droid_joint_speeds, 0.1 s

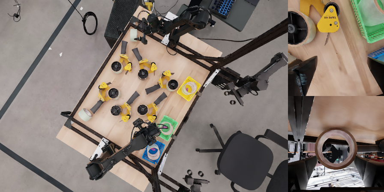R joints -79 66 6 31 -16 -9, 274 -358 69, 77 44 -47, -49 87 1, 78. L joints -28 88 67 -58 0 -6, -143 195 121, -7 -16 -98, -93 37 0, 79. Camera -53 80 1090, 4 -7 -100, -86 -51 0

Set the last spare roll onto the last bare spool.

[-0.02, 0.07, -0.02, 0.08, -0.01, 0.00, 0.53, 0.80, -0.05, 0.00, -0.66, 0.08, 0.74, 0.00]
